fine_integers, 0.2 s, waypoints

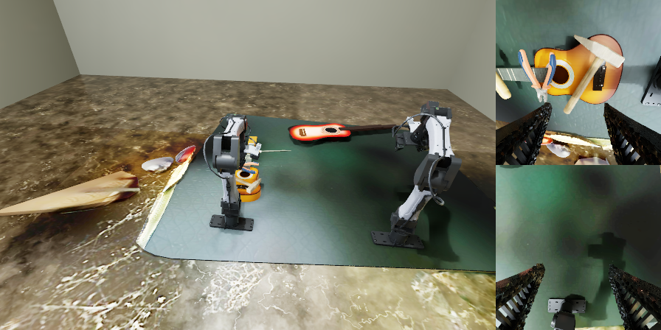R 275 -401 300, 47 -1 -88, 2 -100 2, 94. L 247 354 174, 12 -4 -99, -99 2 -12, 76. Camera -812 170 914, 81 11 -57, 14 -99 0
27464,-40098,30027,30355,437,7582,9400,24741,35424,17356,-21521,21944,-1733,7578

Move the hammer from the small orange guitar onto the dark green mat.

27463,-40096,30028,30355,438,7582,9400,23765,34832,14692,-17986,25500,-379,7464
